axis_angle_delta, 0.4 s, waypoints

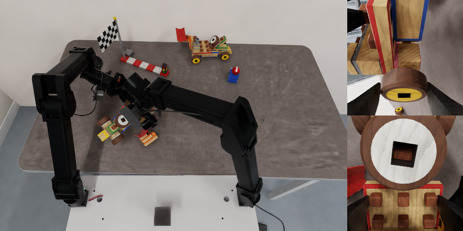R 286 114 146, 22 45 -87, 64 60 47, 77. L 395 140 135, -18 -86 -48, 23 44 -87, 51. Camera -142 -32 836, 52 -1 -86, 0 -100 1

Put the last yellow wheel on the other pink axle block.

right position: -0.1 -0.1 -0.1; rotation: -0.53 0.85 -0.04 0.4; gripper: 3.6
left position: -0.2 -0.1 -0.5; rotation: -0.03 0.99 0.15 1.1; gripper: 0.9
